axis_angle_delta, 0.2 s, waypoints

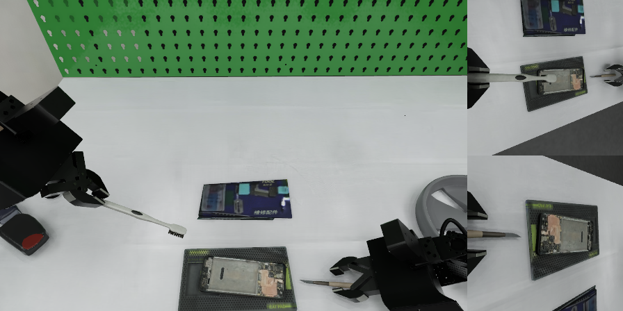R 344 -184 22, 8 76 -65, 99 -10 0, 33. L 413 242 204, -11 -56 -82, -98 18 0, 10. Camera 131 26 580, 70 -2 -71, -2 -100 1

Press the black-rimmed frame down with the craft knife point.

right position: 0.1 0.1 0.2; rotation: -0.90 -0.23 -0.37 0.2; gripper: 3.4
left position: 0.0 0.0 0.1; rotation: -0.62 -0.77 0.17 0.1; gripper: 0.3
